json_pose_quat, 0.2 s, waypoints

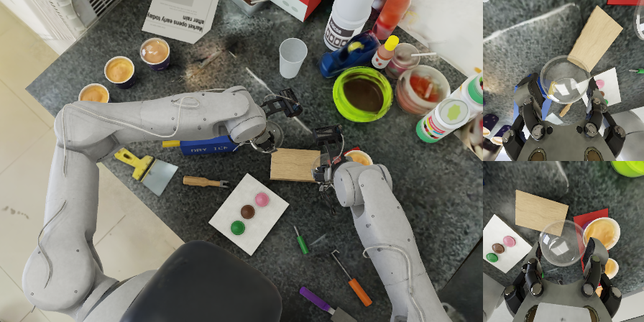R 531 -58 116, 27 27 -92, 71 -71 0, 83. L 509 130 136, 26 -15 -95, -49 -87 0, 83. Camera 182 -13 1174, 22 15 -97, 56 -83 0
{"right": {"position": [0.531, -0.058, 0.116], "rotation": [0.076, -0.906, -0.376, -0.179], "gripper": 0.083}, "left": {"position": [0.509, 0.130, 0.136], "rotation": [0.040, 0.957, -0.248, 0.149], "gripper": 0.083}}

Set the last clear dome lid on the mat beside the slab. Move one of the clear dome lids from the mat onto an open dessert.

{"right": {"position": [0.528, -0.037, 0.115], "rotation": [0.074, -0.900, -0.391, -0.177], "gripper": 0.077}, "left": {"position": [0.507, 0.150, 0.136], "rotation": [0.038, 0.959, -0.238, 0.149], "gripper": 0.076}}
